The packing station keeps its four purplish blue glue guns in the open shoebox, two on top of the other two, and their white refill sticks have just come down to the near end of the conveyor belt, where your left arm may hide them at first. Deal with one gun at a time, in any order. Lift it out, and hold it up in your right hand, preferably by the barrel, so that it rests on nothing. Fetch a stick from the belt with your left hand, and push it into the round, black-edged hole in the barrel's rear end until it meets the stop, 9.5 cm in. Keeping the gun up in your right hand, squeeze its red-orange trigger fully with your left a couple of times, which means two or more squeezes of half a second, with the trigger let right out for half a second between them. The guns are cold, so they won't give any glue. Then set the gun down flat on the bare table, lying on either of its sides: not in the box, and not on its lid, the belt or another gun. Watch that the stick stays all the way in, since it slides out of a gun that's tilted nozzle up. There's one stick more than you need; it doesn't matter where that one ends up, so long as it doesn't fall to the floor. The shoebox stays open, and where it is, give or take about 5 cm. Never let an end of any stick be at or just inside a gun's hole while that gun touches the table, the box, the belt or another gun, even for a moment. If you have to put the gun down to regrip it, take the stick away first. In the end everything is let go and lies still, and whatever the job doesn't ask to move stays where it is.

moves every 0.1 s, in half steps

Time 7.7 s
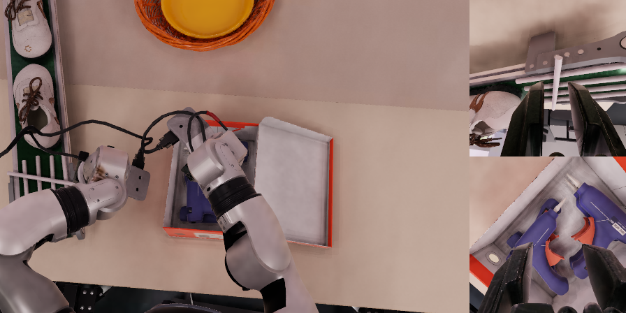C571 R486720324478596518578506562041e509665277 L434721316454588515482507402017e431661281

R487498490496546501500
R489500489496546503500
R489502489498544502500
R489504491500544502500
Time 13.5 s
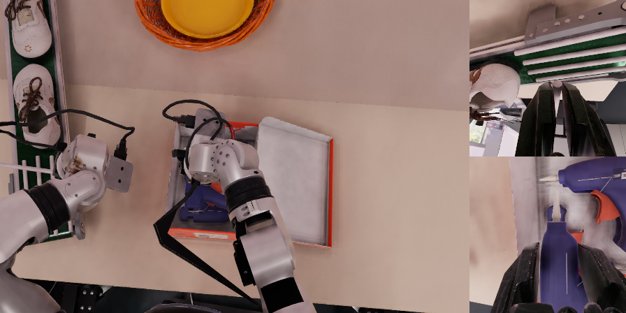C571 R484724324481596521597522489030e512667278 L429713316454588513484507401006e427656277

R494498499 L498480502e504478497
R494498501 L498480502e504476497
R496498501 L498488498
L497498496
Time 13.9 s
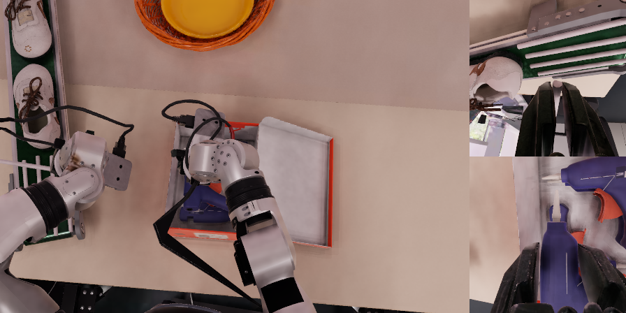C571 R483723324480596521597523489030e512667278 L429710316454588514484507402006e428654277

hold
hold
hold
hold
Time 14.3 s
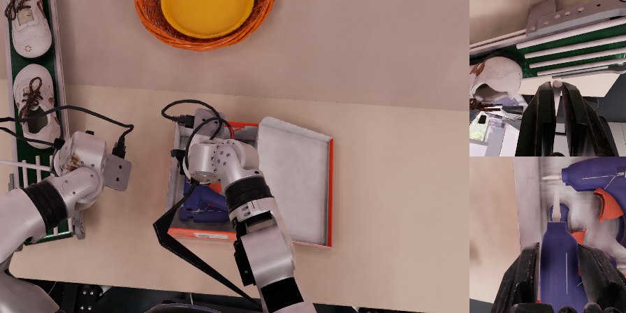C571 R483723324480596521597523489030e512667278 L428710316454588514483507402006e428653277

hold
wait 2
R503496508504498499490e502500500
R510482527516490498490e506502501
R519466550531478494490e512506502
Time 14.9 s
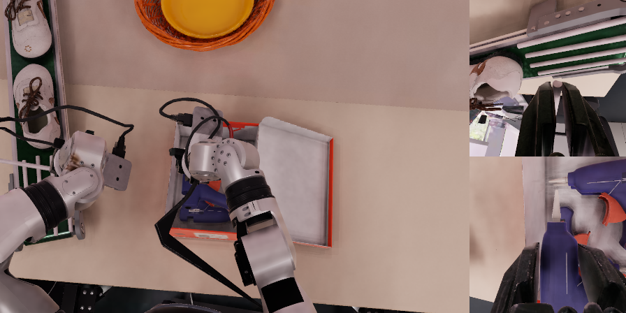C571 R482722326477594524597525494030e513668278 L429709317454588514483507402006e428653277

R531450565544466484490e519508504
R530444559547456478490e523512503
R523448539545446472490e527516503
R514460516536442467490e527516503
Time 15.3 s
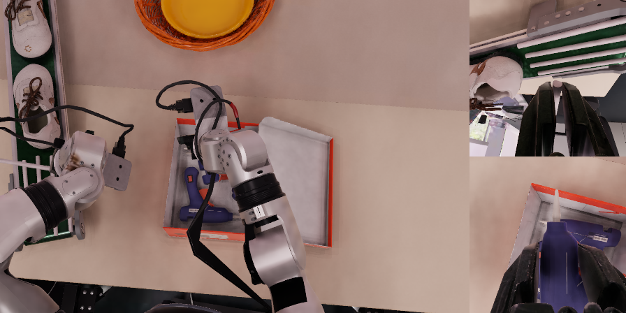C571 R487713335479588543596511524030e516670279 L429709317454588514483507402006e428653277

R501476494526442466490e522514501
R498492482516452470490e516510500
R504500485509468477490e512508500
R507500495504486487490e506502499
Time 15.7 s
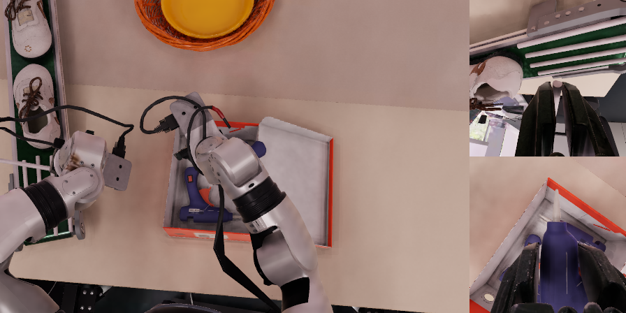C571 R486712332479587544587496550030e519672279 L429709317454588514483507402006e428653277

R508500501501496494490
R509498505
R511498507
R509496507
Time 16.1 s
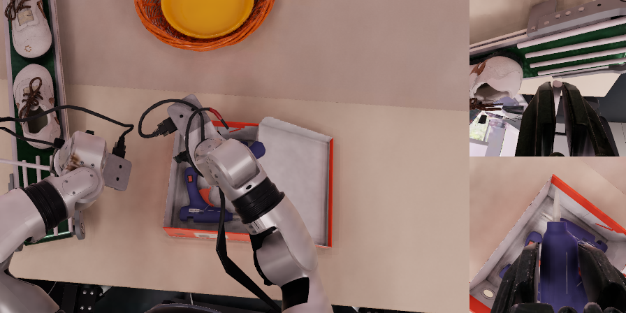C571 R486712331479587544586495552030e519672279 L429709317454588514483507402006e428653277

R509496507
R507496507
R504498503
hold
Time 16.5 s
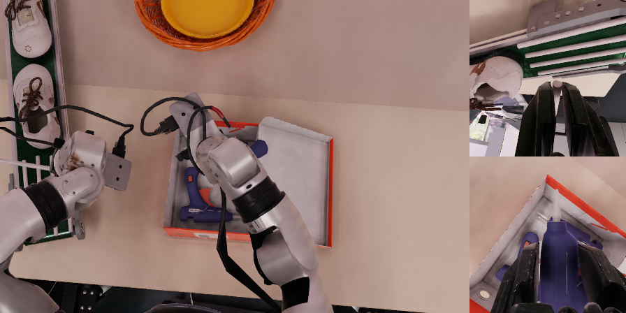C571 R487711332480587544586494551030e519671279 L429709317454588514483507402006e428653277

hold
hold
hold
R512502500503486494490 L508492497503500492495
R526502501506472485490 L514482496506500483495
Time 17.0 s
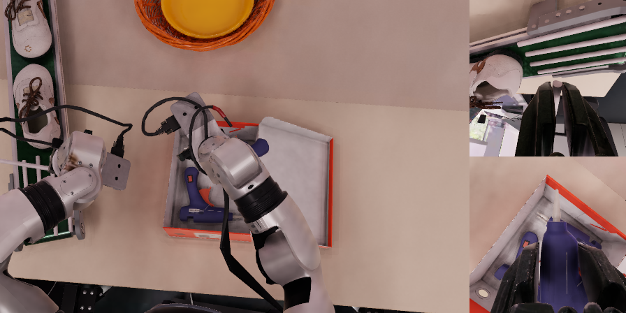C571 R488711332480587545584492553030e521671279 L428708316455588514485508402006e427653276

R536504499509460479490 L523476493507502477495
R530508496509456477490 L529474494507504475495
R528510494509456479490 L531474494509506475495
R528510494509456479490 L531472494509506475495
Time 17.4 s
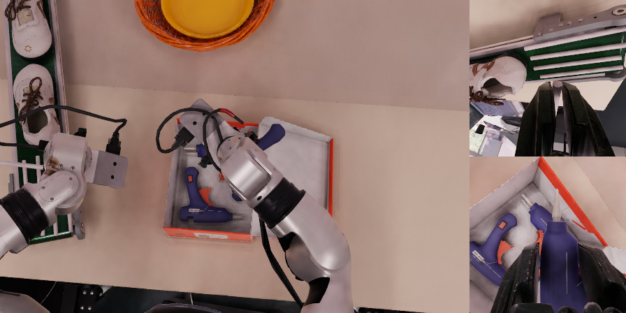C571 R495712332480587545567479571030e529670279 L431704315468593519486515402006e423651272

R526506497511458478490 L533470494509506475495
R524506495511458478490 L533468494507506475495
R522502497514458480490 L535468493507506475495
R524498499516458480490 L535466493507506475495
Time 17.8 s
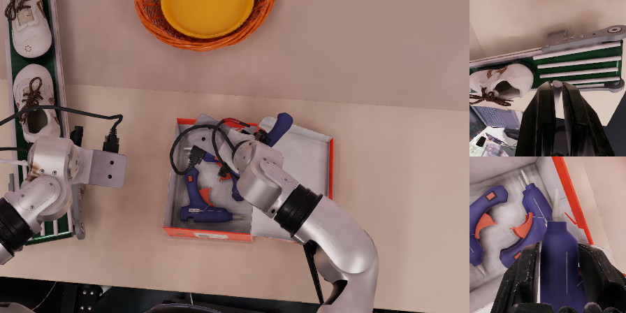C571 R500713331479587545545467583030e537668278 L436698314482595524488522403006e421650267

R522498499517458480490 L535464491507506475495
R520498499518458482490 L535462491507506475495
R516496500520460481490 L537462489505508475495
R516496500520460481490 L537462489505508475495
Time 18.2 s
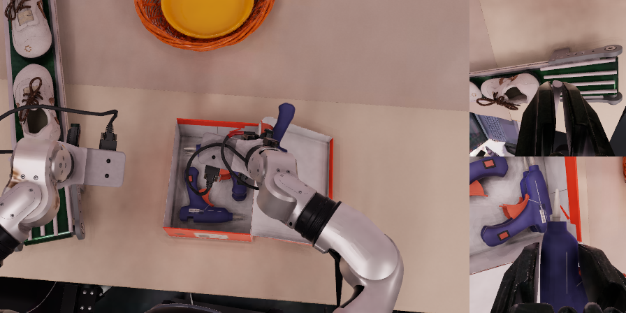C571 R504714330478585548518455587030e544666276 L440692313496596529490528405006e419649264

R516496498520462481490 L537462489505508473495
R516496500522462481490 L539460489505506473495
R512494498522462483490 L539460489503506475495
R512494498524462483490 L539458489503506475495
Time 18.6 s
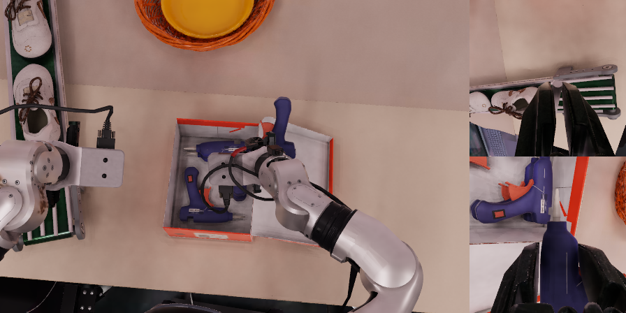C571 R507714329475582552492445583030e549664273 L446685312511594532492533406006e418648261

R510494499524464483490 L537458489503506475495
R508496499526464480490 L535458489505506473495
R506494499526464480490 L535458489503506473495
R506492499528466480490 L537456489503508473495
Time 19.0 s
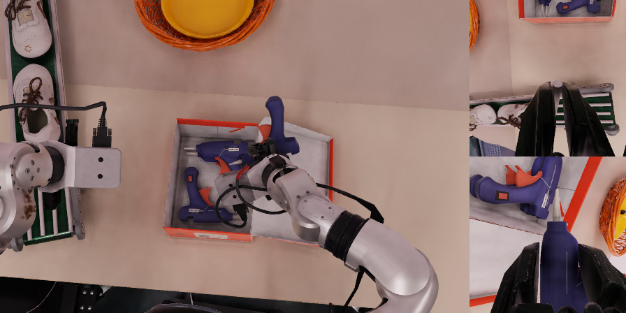C571 R509715327472577557468437570030e553663270 L451677310525590534495537407006e417647259

R504490497528466482490 L537456491503506475495
R500490498530466482490 L537456489503506475495
R498490498530468480490 L537458489501506474495
R496490499529468478490 L537458489501506474495
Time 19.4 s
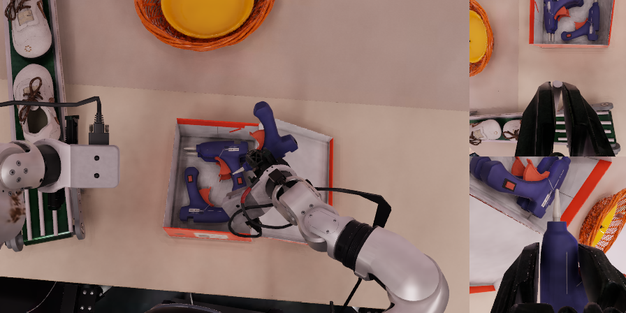C571 R509715325468572562447432551030e555662268 L457670309539585535498539408006e417647259

R496488499531470478490 L537458489501506474495
R494488497531472478490 L537458491501506474495
R489488495533472477490 L537460491499508474495
R488486498533472477490 L537462491499508474495
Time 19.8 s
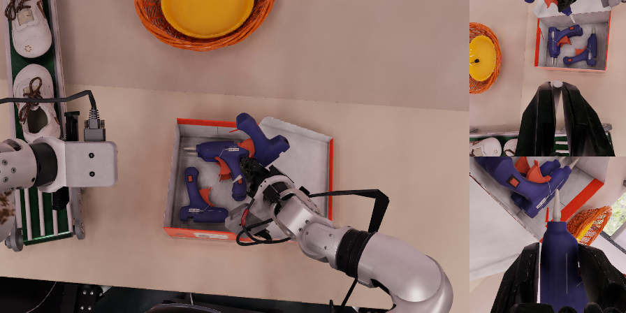C571 R507714322465566566430434529030e556661268 L462662307552578535501540408006e418646259

R485484496533474477490 L537462489499506474495
R483484496533476475490 L535462489499506474495
R477484495535478475490 L535466491497506474495
R473486493535476473490 L535468491497506474495
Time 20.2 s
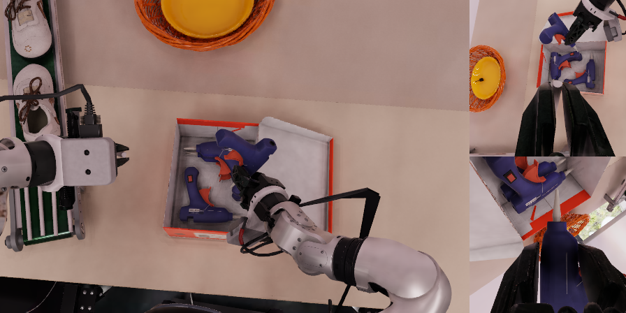C571 R503713319463559571418442505030e555660269 L468656306564569533504540408006e418645259

R468486490535478473490 L535470491497506474495
R466484490535480471490 L533472492497506474495
R462484489535482471490 L531476492494508472495
R460482489534482469490 L529480492492508473495
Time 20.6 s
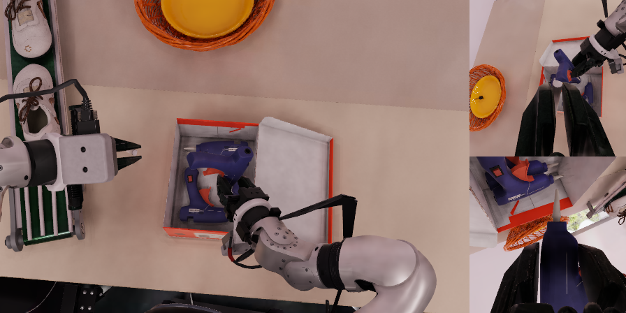C571 R497712316462553576410459484030e550661272 L473651305574560530508538408006e418645259

R456482486532484470490 L527484492492508473495
R452482484532486468490 L525486493495506474495
R452484484530488468490 L521492493493504475495
R458484487527490472490 L517494494493504479495
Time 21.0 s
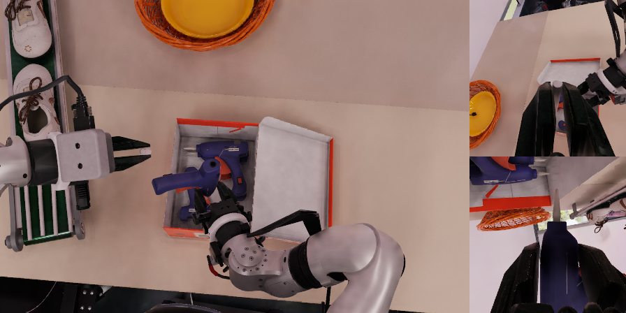C571 R488710312464547580407482468030e540660277 L476649304583549528511534406006e417646259

R467486492521494479490 L515498492494506483495
R473490497516498484490 L513502494496506486495
R478492499512500486490 L509506495494504489495
R482492502511500489490 L508506497495504491495
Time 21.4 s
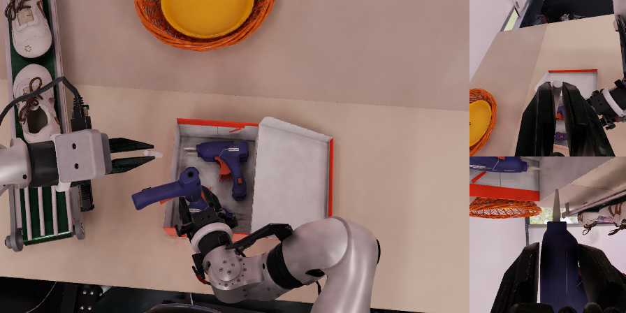C571 R483709310465545582407494464030e533660279 L477649304586543526512531406006e417647258

R484490502509500491490 L508506497495504493495
R482490502509500493490 L508506497495504493495
R482490502509500493490 L506506497495502493495
R484492502509502493490 L507506495495502493495
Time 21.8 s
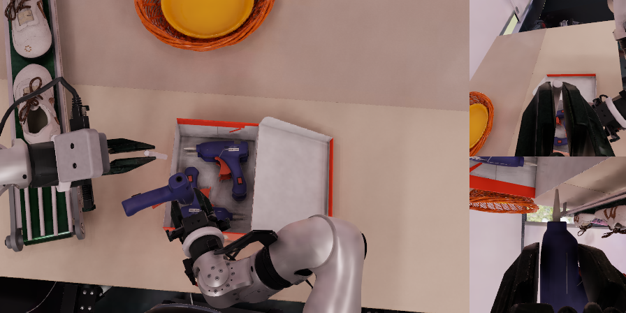C571 R480709308467544583408502462030e529659280 L477649304588540525513530405006e416648257

R489492506507502495490 L508506497495502495495
R493494507 L508504497
R497494510 L506504497
R499496508 L504504497
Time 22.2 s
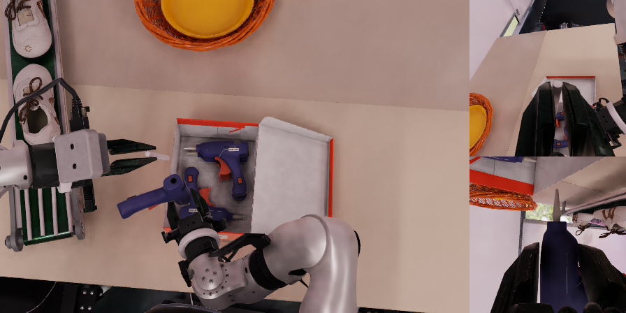C571 R479708308467543584408505461030e527659280 L478650304589539524513529405006e416648257

R499496508 L506504497
R499494508 L504502497
R499494508
R499496506
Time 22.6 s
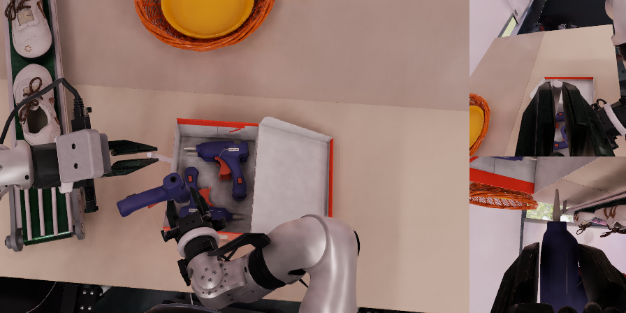C571 R479708309468543584408505462030e527659280 L478650304589539523513528405006e416648257

hold
hold
hold
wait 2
L499508494
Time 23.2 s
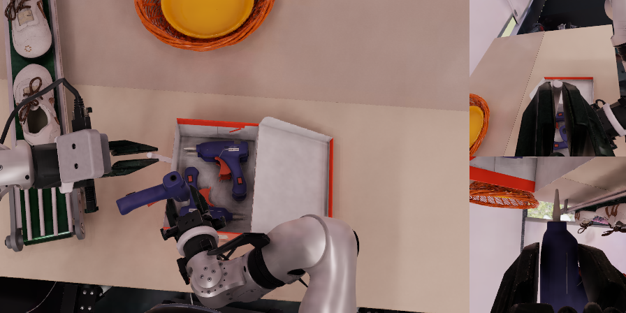C571 R479708309468542585407505463030e527659280 L478650303589539523513527405006e416648257

L498516486
L498522482500500498495
L497522480
L500520486
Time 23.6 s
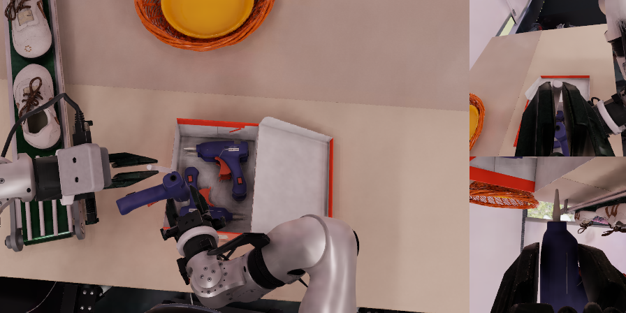C571 R479708309468542585407505463030e527659280 L478653300590538523513527405006e415649254

L501514490
L501512496
L500512500
L498510500
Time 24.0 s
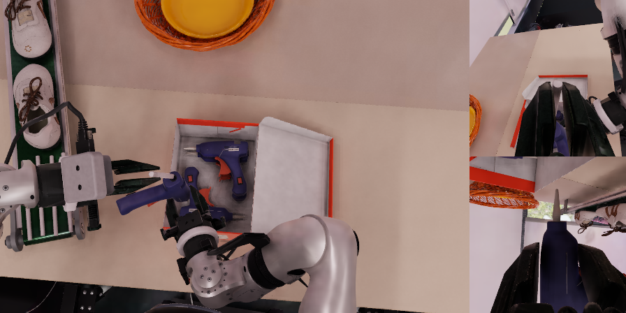C571 R479708309468542585407505463030e527659280 L478655299590538522512527404006e414650253

L498510500
L498508498
L499508496
L499506496
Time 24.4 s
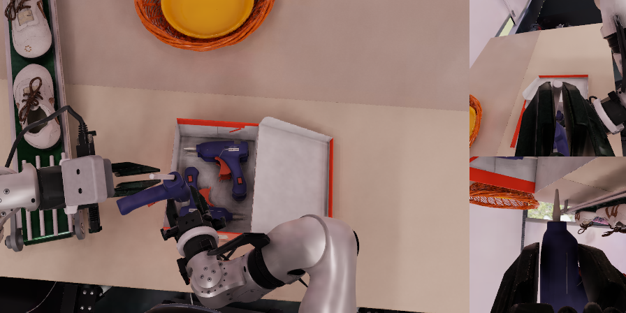C571 R479708309468542585407505463030e527659280 L478656299590538523512528405006e414650252

L499506494
L499506494
L499506494
L501508494
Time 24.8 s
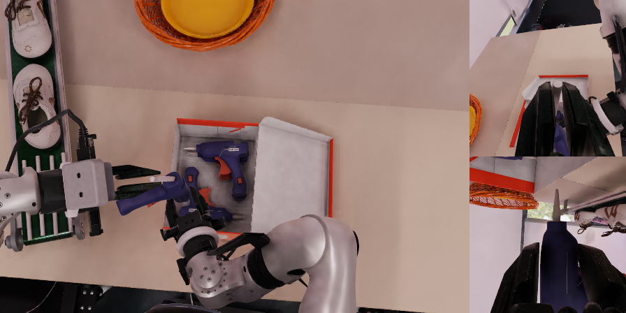C571 R479708309468543585407505462030e527659280 L478656298590537524513528405006e414650251

L501510496
L501510496
L500508498
L500506498
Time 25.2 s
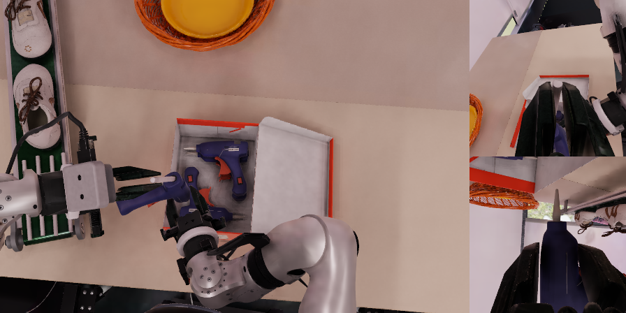C571 R479708309468543585407505463030e527659280 L478657298590537524514529405006e414650250

L500506498
L500506498
L500506498
L500506498
L500504498
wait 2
L500500512488502500495
